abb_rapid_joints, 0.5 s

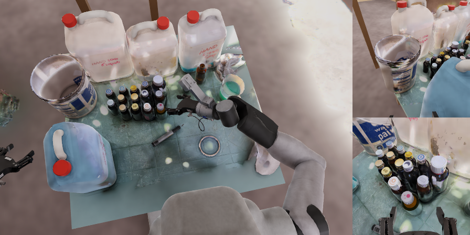R joints 34 39 -45 -108 72 49 -14, 478 -9 164, 50 60 -62, 63 -74 -21, 70. L joints 42 60 -64 -91 -33 32 -73, 363 525 290, 71 -41 -57, -50 -87 0, 70. Camera 112 55 1087, 31 -6 -95, -20 -98 0
T_ROB_R: MoveAbsJ [33.5,39.3,-44.9,-108.0,72.3,48.8,-14.5], vmax, fine, tool0;
T_ROB_R: g_MoveTo 70.4;
T_ROB_L: MoveAbsJ [42.4,59.9,-64.3,-91.2,-33.5,32.2,-72.7], vmax, fine, tool0;
T_ROB_L: g_MoveTo 70.4;

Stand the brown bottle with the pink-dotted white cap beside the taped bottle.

T_ROB_R: MoveAbsJ [45.4,38.3,-58.6,-109.4,74.7,52.1,-23.4], vmax, fine, tool0;
